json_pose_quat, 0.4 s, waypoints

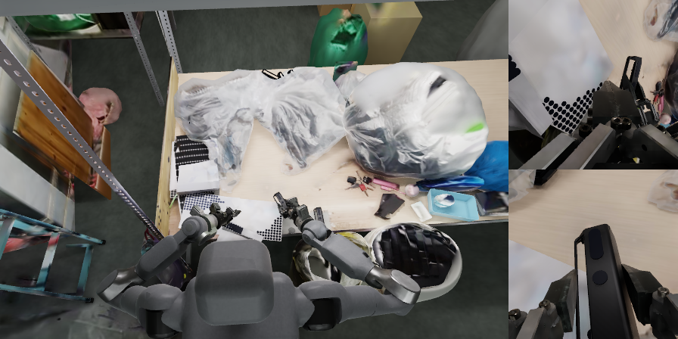R 510 -192 69, 73 35 -59, 42 -91 -1, 42. L 429 10 160, 50 -53 -68, 46 -50 73, 0. Camera -85 -31 1395, 51 -2 -86, -3 -100 0
{"right": {"position": [0.510, -0.192, 0.069], "rotation": [0.103, -0.870, -0.189, -0.443], "gripper": 0.042}, "left": {"position": [0.429, 0.010, 0.160], "rotation": [0.371, 0.853, 0.336, 0.146], "gripper": 0.000}}

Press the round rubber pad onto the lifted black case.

{"right": {"position": [0.482, -0.155, 0.078], "rotation": [0.185, -0.813, -0.362, -0.418], "gripper": 0.032}, "left": {"position": [0.450, -0.104, 0.143], "rotation": [0.370, 0.886, 0.259, 0.109]}}
